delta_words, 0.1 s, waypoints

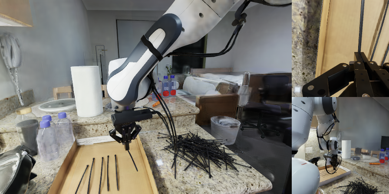R -85 341 514, 0 100 2, -92 1 -40, 4. Camera 426, 0 25 97, 100 2 0

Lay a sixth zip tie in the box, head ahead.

R left 17 down 27 away 4 cw 1 tipleft 1 close 3
